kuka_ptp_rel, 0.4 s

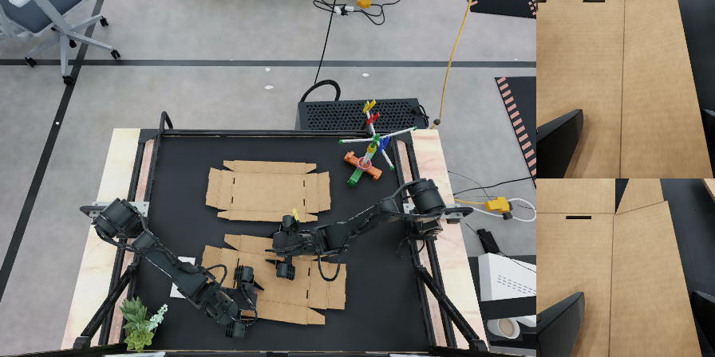R joints 14 116 54 20 16 14, -70 14 18, 9 76 -64, 99 -12 0, 71. L joints -37 116 57 12 -23 -22, -234 51 17, -8 -73 -68, -99 12 -1, 80. Camera -294 19 1025, 42 0 -91, 1 -100 0

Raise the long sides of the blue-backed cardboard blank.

R: PTP_REL {A1 1.11, A2 -0.58, A3 1.08, A4 -1.97, A5 1.00, A6 0.59}
R: GRIP(64.0)
L: PTP_REL {A1 1.23, A2 -1.86, A3 -1.24, A4 -0.20, A5 0.85, A6 1.20}
